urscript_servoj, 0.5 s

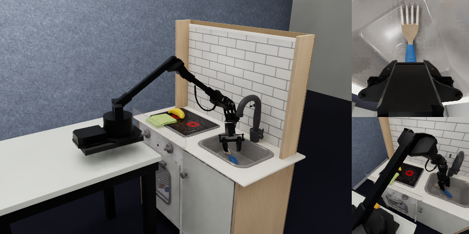R joints -16 53 -16 -28 62 -66, 382 -187 -8, -21 -42 -88, 90 -43 -1, 43. Camera -399 -985 563, 51 78 -37, 84 -54 0
servoj([-0.2845, 0.9309, -0.2851, -0.4860, 1.0797, -1.1467])
rq_move(61)

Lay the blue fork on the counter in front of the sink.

servoj([-0.3200, 0.9977, -0.2948, -0.5113, 1.0201, -1.1431])
rq_move(56)
